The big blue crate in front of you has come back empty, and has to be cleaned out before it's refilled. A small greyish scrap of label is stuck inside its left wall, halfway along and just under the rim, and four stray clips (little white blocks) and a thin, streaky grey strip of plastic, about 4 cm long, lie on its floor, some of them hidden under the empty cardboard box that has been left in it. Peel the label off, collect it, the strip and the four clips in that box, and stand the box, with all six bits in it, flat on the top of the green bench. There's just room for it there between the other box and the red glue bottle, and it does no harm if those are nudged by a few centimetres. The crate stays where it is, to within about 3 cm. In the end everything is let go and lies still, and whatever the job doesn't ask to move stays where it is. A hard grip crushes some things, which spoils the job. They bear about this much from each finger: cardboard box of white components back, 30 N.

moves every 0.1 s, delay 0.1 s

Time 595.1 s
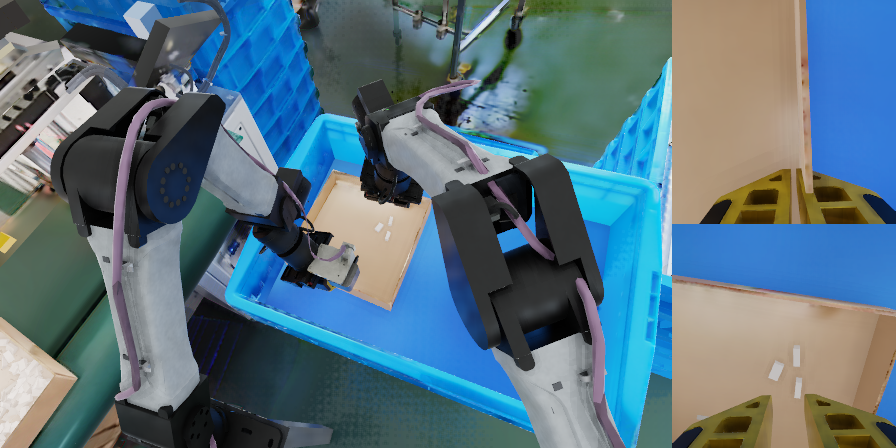C561 R501651348493598520596512475016 L474673316542589480458499409002

R551462453498497496500 L500476500
R561474451499496495540 L500453500
R561476457502495495540 L500437500
R558474461505494495535 L498427496498494502500
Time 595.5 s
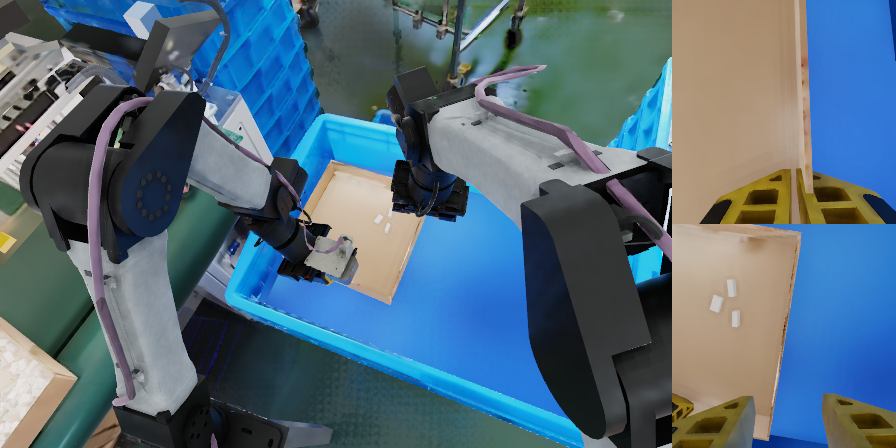C561 R516637330496599516597508477045 L475664318542589482458502409002

R555471461506493495514 L497425493496487505500
R555471461506492495508 L490428487494477507500
R556472460505492495500 L484432484494469510500
R553476461503492495500 L471444476494463511500
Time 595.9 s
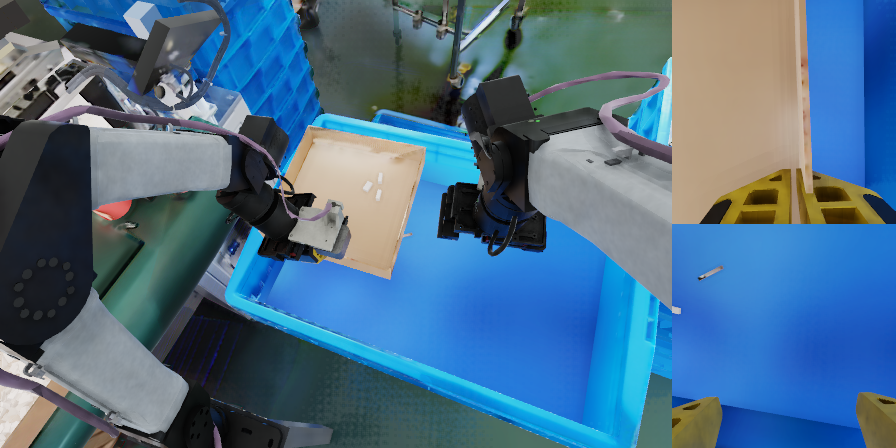C561 R534626315499598521598505481069 L474638317543589490470504405002

R550479461502493495500 L461457468493459511500
R540484465500493496500 L451476461492457509500
R534489467498493497500 L448487461494456508500
R524494476497494498500 L448494462496457506500
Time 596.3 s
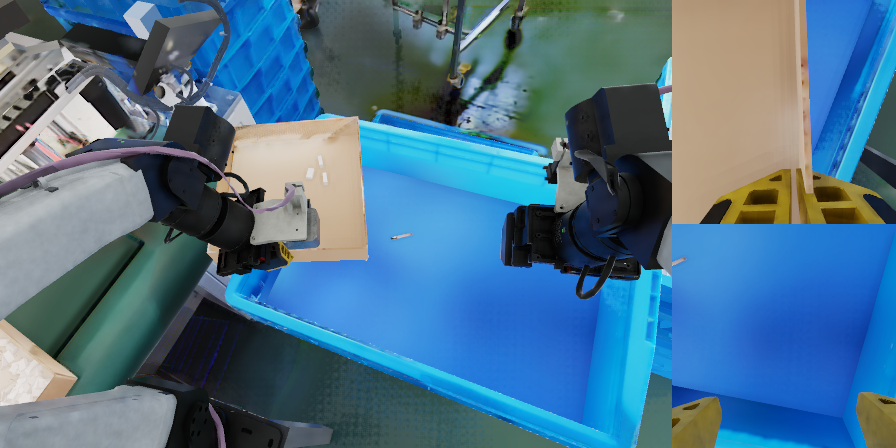C561 R549617303503596527599501484069 L464622308540592505508502400002

R517498481496495499500 L449497465498458505500
R508502487496496501500 L448497466499459502500
R503504491496497501500 L447498465500460500500
R500505494497498502500 L445497462500462498500
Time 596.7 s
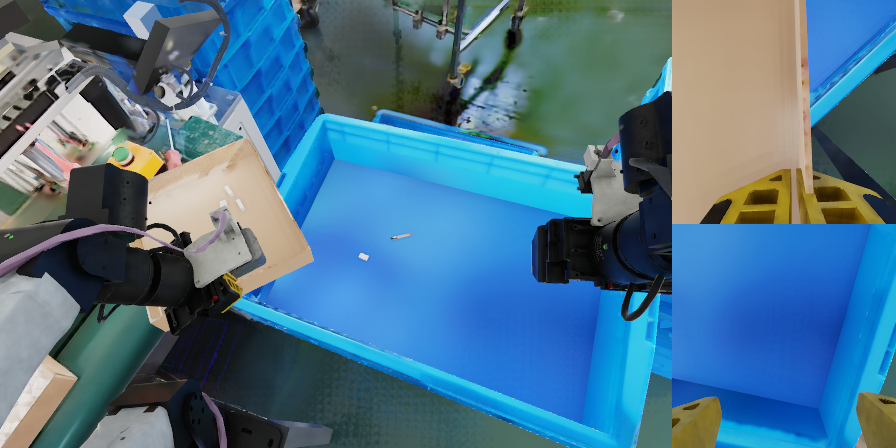C561 R555615299505596527599499487069 L447619296532592523552503415002

R500505496497498502500 L447496459501466495500
R500505496497499502500 L445495465502474493500
R500504497497499502500 L444495473504483492500
R500504498498500502500 L440492494505498495500
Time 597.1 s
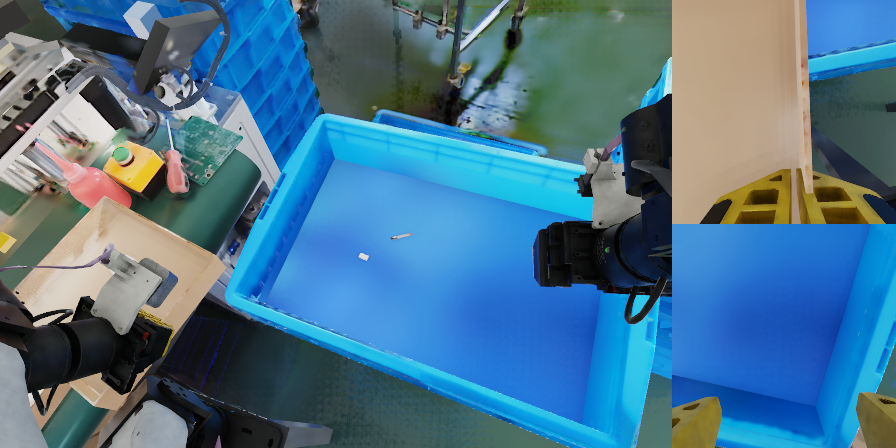C561 R555615298505596527599498489069 L426619284520591537589499454002

R499504499 L432490511507508501500
R499504500 L428492527507511506500
R499503500 L426495535506507508500
R500503500 L433497535505504508500
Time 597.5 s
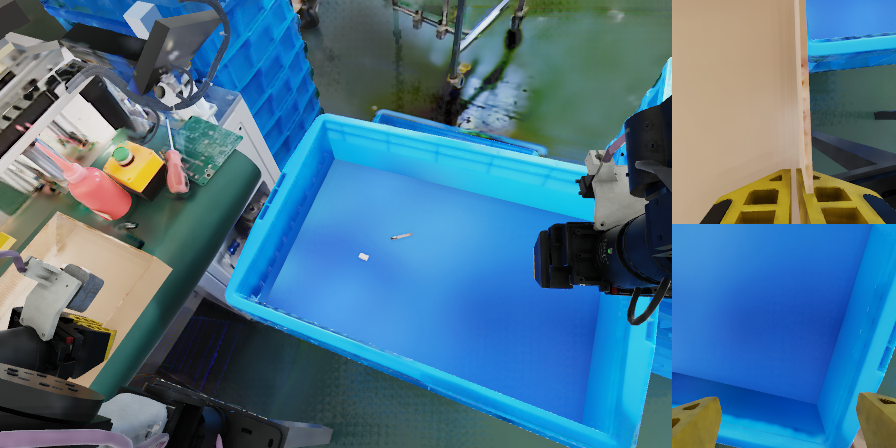C561 R555615297504596526599499489069 L407617285527588538589492455002

R500503500 L442499533504503506500
R500502500 L457500526503501504500
L467500521502500503500
L480500514
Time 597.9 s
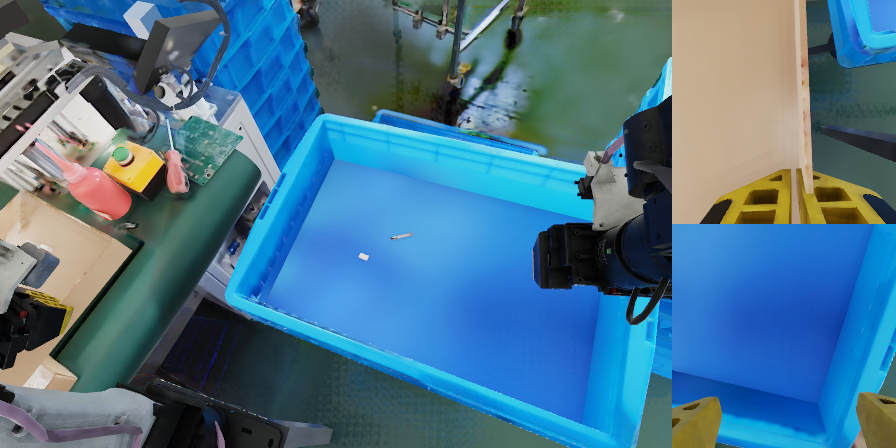C561 R555616297503597525599500489069 L391617293524589539588497452002

L487500510
L491500507
L492500507
L492500507
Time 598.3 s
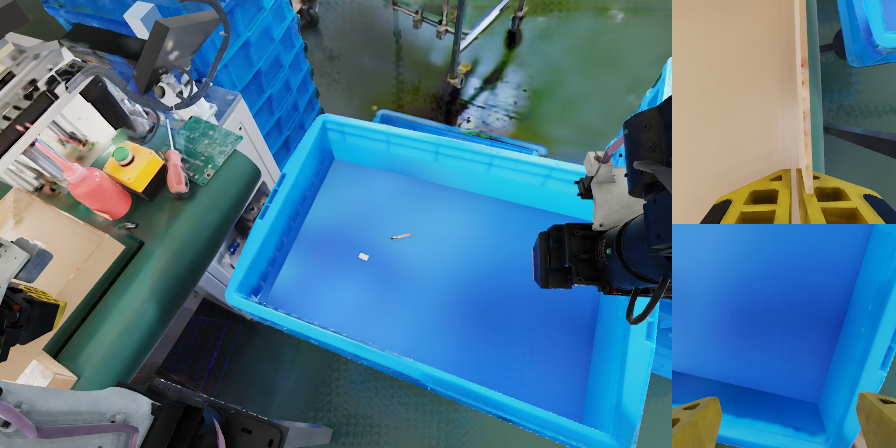C561 R555616297503597525599500489069 L388617294523589540588498453002

L494500506
L496500504
L498500502
hold
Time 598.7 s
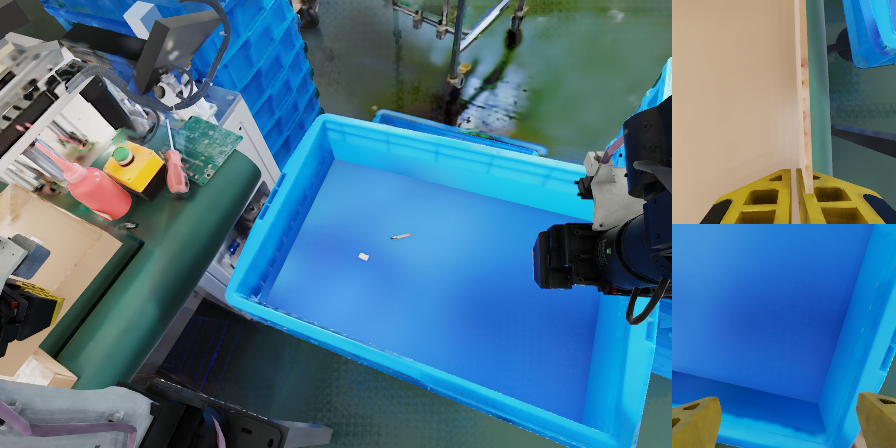C561 R555616297503597525599500489069 L387617296523589541588499452002

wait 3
L500500503
L501501506
L500501508
L500502508
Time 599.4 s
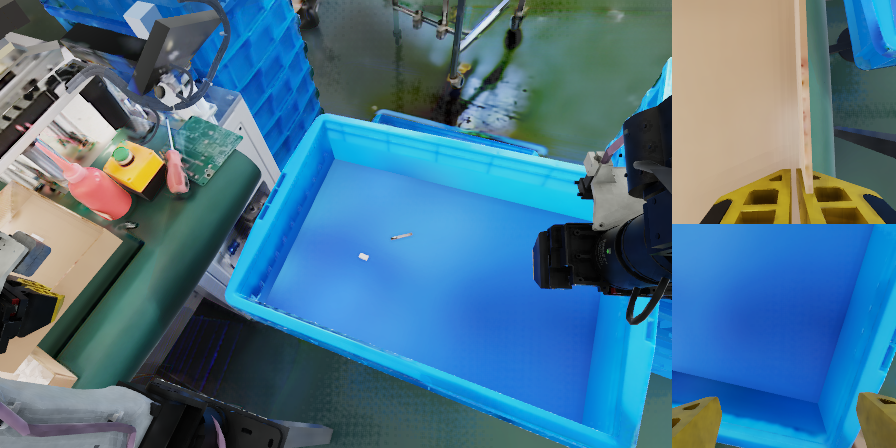C561 R555616297503597525599500489069 L387617297523588541588499452002

L499502508
L499502508
L499503508
L499504508
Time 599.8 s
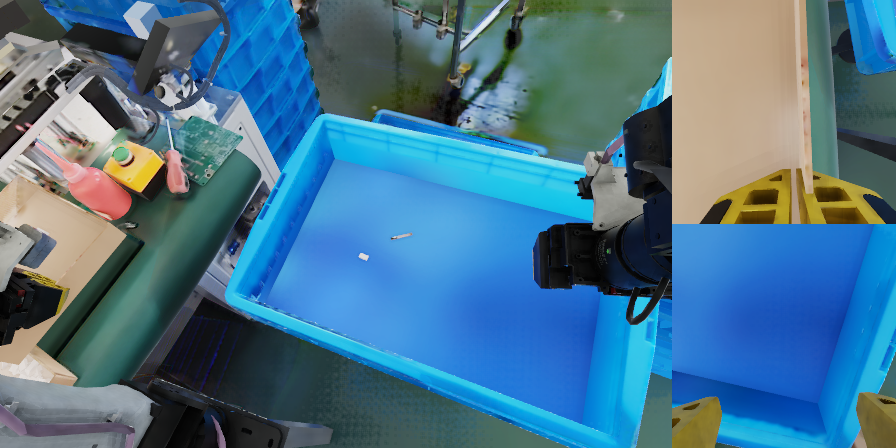C561 R555616297503597525599500489069 L387617300523588540587499452002

L499504506
L499506504
L499508502
L500509501
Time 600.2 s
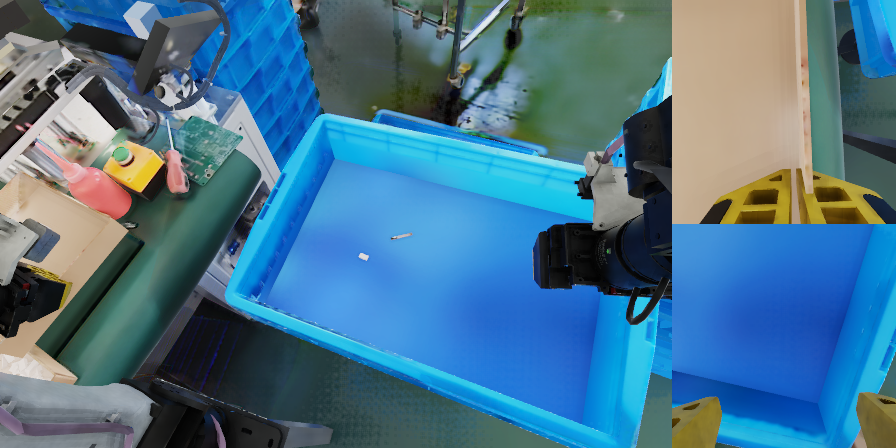C561 R555616297503597525599500489069 L387618302523588541588500452002

L502511500
L504512499
L505513498
L505514497
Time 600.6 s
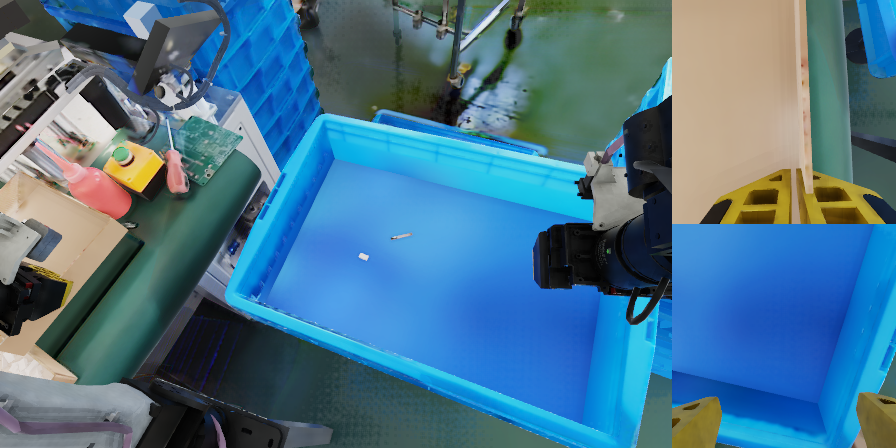C561 R555616297503597525599500489069 L386620303522588541588501452002

L505514497
L504514497
L504514498
L504514498
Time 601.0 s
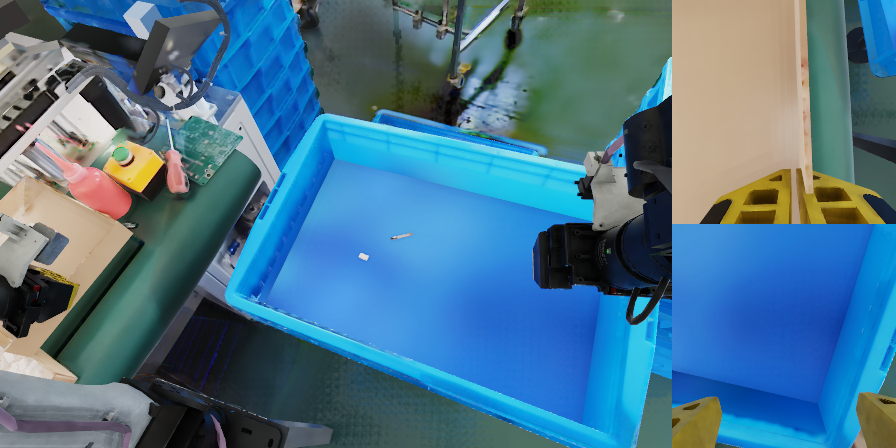C561 R555616297503597525599500489069 L386623303522588541588501452002

L505514497
L505514497
L504514497
L504513497
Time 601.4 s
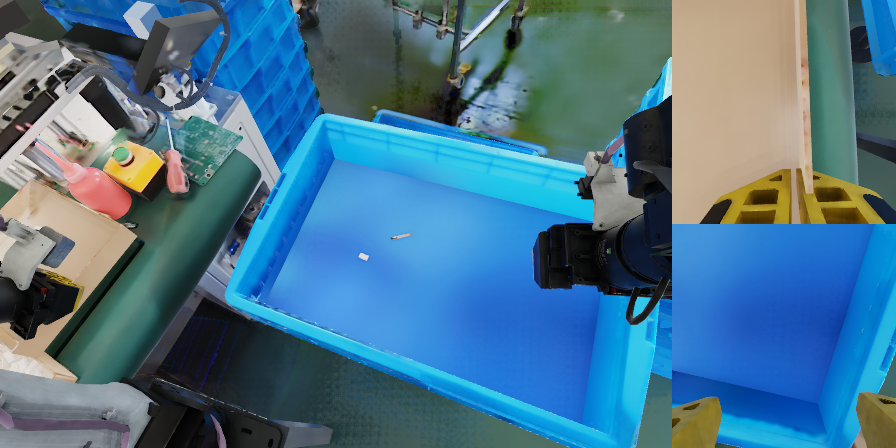C561 R555616297503597525599500489069 L386625303522588541588501452002

L504514497
L505514497
L505514497
L505514497
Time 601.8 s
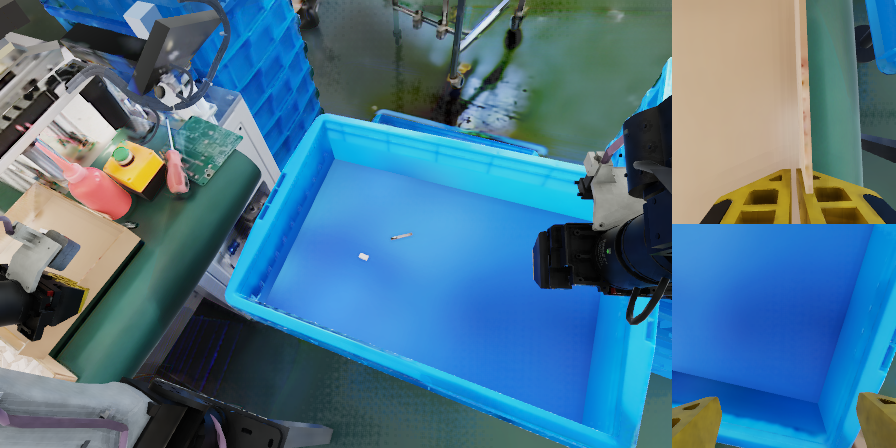C561 R555616297503597525599500489069 L386628303522588541588501452002

L504514497
L505513497
L505513497
L505513497
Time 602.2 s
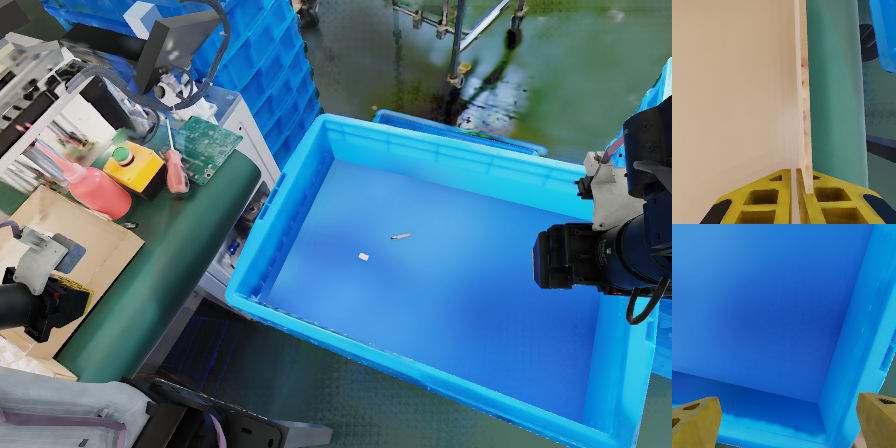C561 R555616297503597525599500489069 L386631303522588541588501452002

L505513497
L505514497
L505514497
L506514497
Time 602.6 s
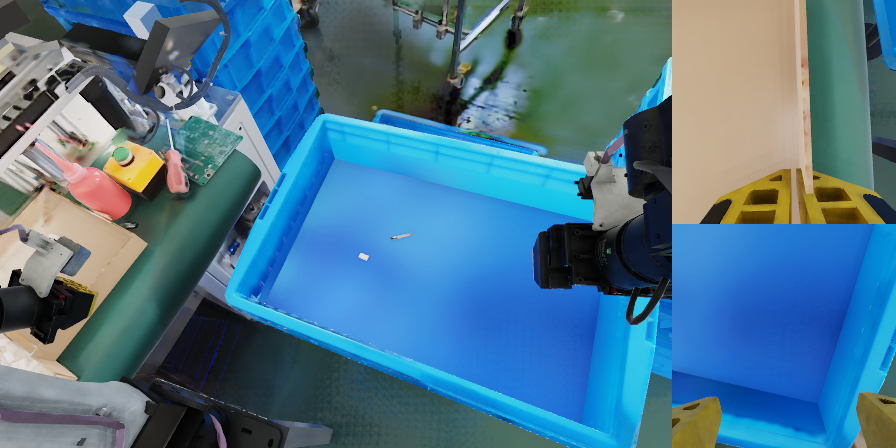C561 R555616297503597525599500489069 L386633303522588541588501452002

L506514497
L506514496
L500500500500500500500
hold
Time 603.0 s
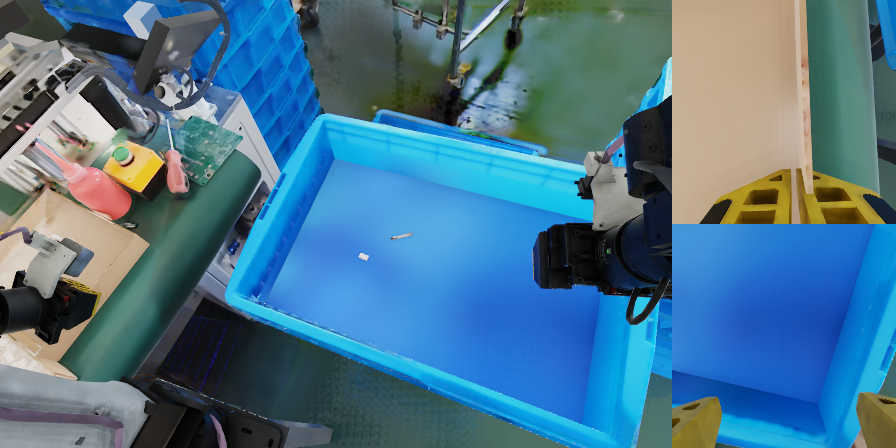C561 R555616297503597525599500489069 L386634303522588542588501452002

hold
hold
hold
hold
L501501499499500500522
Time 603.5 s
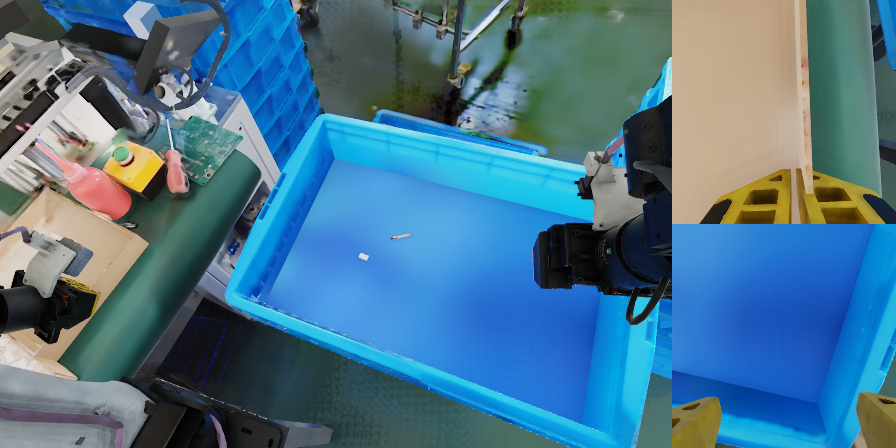C561 R555616297503597525599500489069 L385634303521588543588502452002

L501501499499500500522
L501501499500500500512
L501501498
L501501498
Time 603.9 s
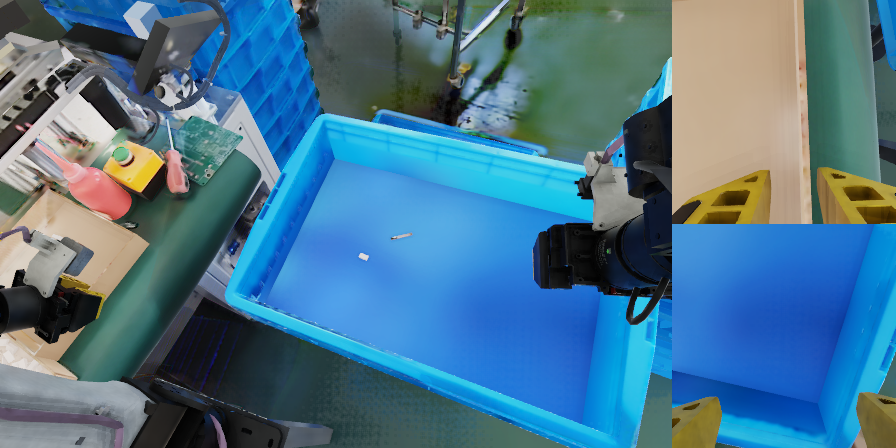C561 R555616297503597525599500489069 L385634304522588542588502452023

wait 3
L501489499
L501477499
L504455500
L504436502
L521440507499501501500
L541454509498502499500
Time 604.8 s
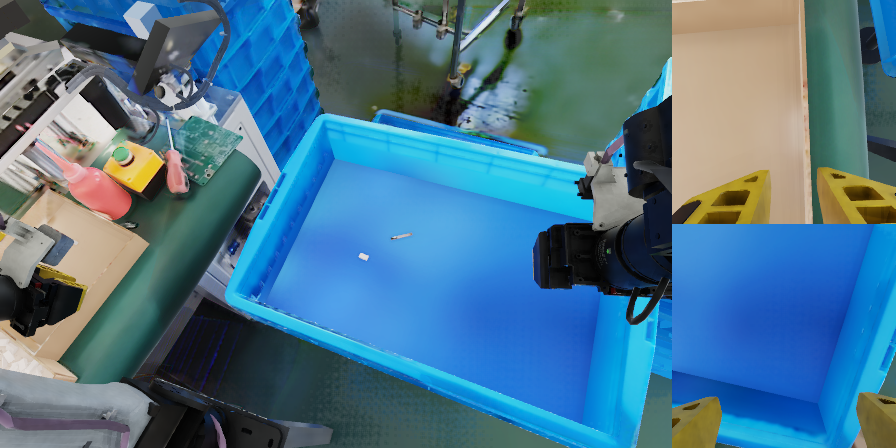C561 R555616297503597525599500489069 L384622305519588544588505452023

L569478514494506499500
L580492516492507502500
L584504517491509505510
L576508519491508509510
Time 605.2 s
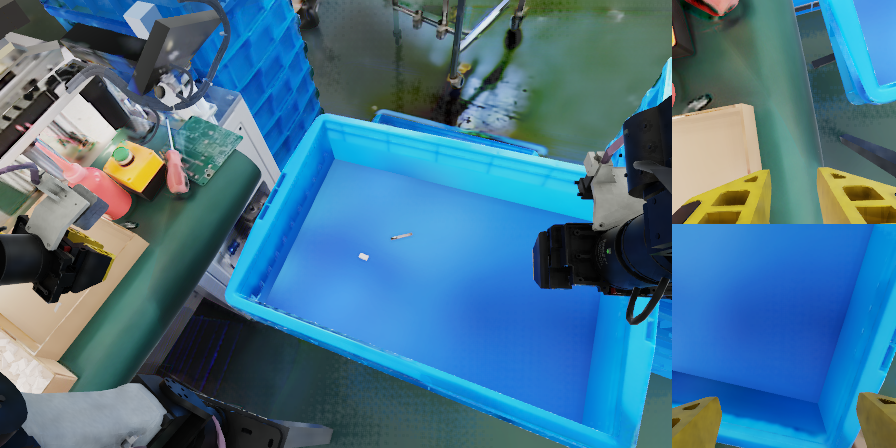C561 R555616297503597525599500489069 L407613311523589539580506440026

L567515523492507512506
L562521526493506515500
L558529527494506516500
L555534530495506516500
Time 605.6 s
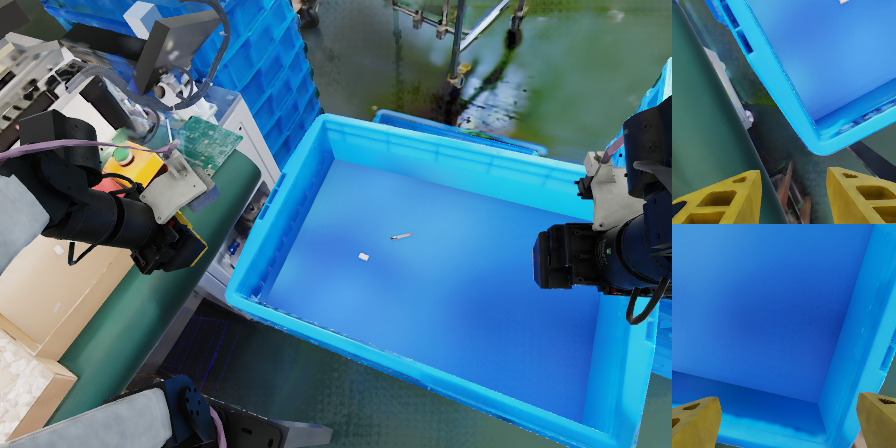C561 R555616297503597525599500489069 L436618317522594525564506423033

L553541531495507515500
L553543534497508515500
L554541539499510513500
L558538545502512511500
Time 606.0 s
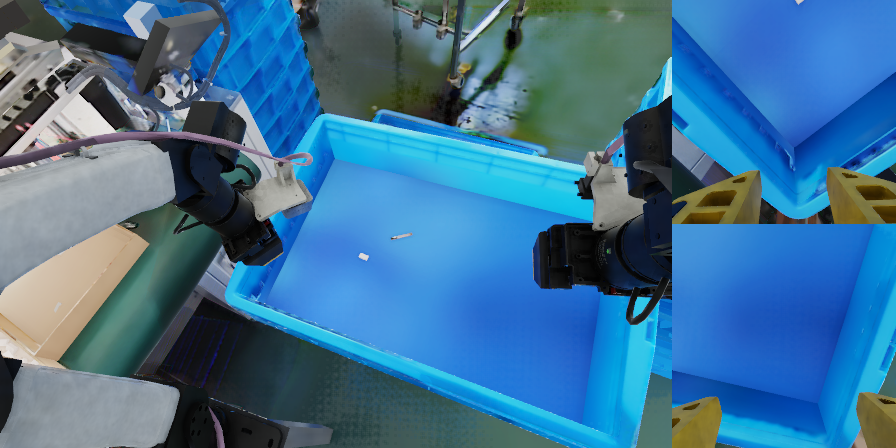C561 R555616297503597525599500489069 L457634321512599508548501412033

L560539544502512509500
L562541540501513508500
L561544536499512507500
L560547533498512506500
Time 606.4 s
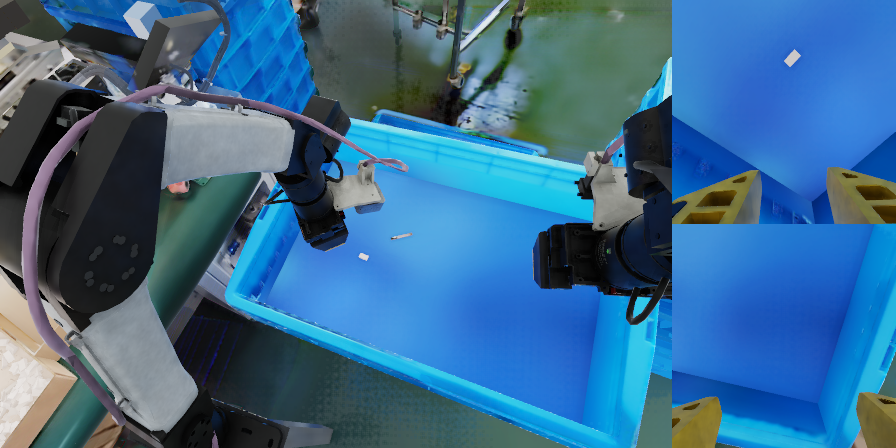C561 R555616297503597525599500489069 L478648331505600502531500405033

L553549528499508505500
L546549522499506505500
L534544515499503505500
L527540513500500504500
